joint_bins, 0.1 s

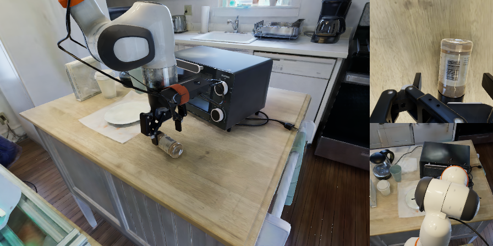R joints -32 11 -1 -145 -7 156 -102, 385 -247 42, -2 -4 -100, -98 22 1, 88. Camera 10 -557 395, 71 46 -53, 53 -85 -4

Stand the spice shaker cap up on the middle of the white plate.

139 129 122 129 97 123 160 255
